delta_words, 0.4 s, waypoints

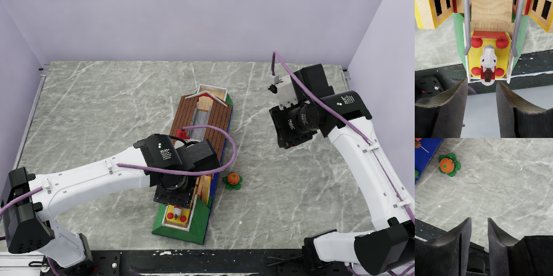R 213 732 446, -23 89 41, 89 2 45, 19. L -54 798 308, 4 97 25, 98 2 -21, 33. Camera 974, 3 85 52, 100 -3 0

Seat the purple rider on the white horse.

R right 0 tipaway 0 open 1 L left 10 up 39 tipnear 1 ccw 9 tipright 3 open 1
